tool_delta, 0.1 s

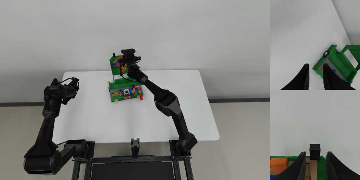R -46 708 687, -19 35 92, 98 1 20, 26. L -331 691 395, -3 85 53, 46 -46 76, 16. Camera 991, 1 87 50, 100 -1 0

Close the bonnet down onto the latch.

R501500500500500500499 L500500500500500500501
